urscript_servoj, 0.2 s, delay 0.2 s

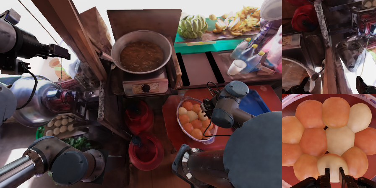R joints 62 -89 144 -144 -90 43, 355 -338 92, 0 0 -100, 94 34 0, 20. L joints 73 -127 111 -103 -81 -15, 374 371 513, 49 1 -87, -1 100 1, 87. Camera 73 2 843, 45 9 -89, 11 -99 -5
servoj([1.0884, -1.5585, 2.5142, -2.5208, -1.5661, 0.7531]) # right
rq_move(196) # right
servoj([1.2668, -2.2125, 1.9440, -1.7906, -1.4111, -0.2582]) # left
rq_move(1) # left

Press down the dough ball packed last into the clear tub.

servoj([1.0979, -1.5587, 2.5181, -2.5243, -1.5663, 0.7625]) # right
rq_move(195) # right
rq_move(0) # left
